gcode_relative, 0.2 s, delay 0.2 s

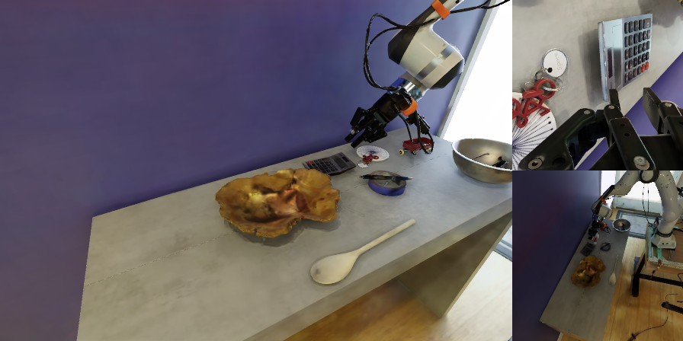R 630 129 75, 24 64 -73, 31 66 68, 30. Camera 146 739 442, 74 -39 -54, -49 -87 -4

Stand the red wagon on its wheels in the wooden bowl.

G91 G1 X-4.9 Y-17.9 Z0.7 A-3.1 B-1.7 C7.2 S70.3
